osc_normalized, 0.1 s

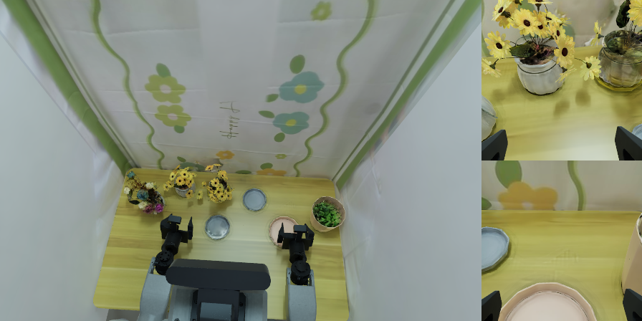R 440 -251 136, 92 0 -39, 0 -100 0, 89. L 447 206 138, 91 -8 -40, -11 -99 -5, 79. Camera 64 -33 1323, 49 1 -87, 5 -100 2

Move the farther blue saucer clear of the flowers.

[0.000, 0.000, 0.000, 0.000, 0.000, 0.000, -0.98, 0.008, -0.107, -0.027, 0.035, 0.011, -0.071, -0.55]
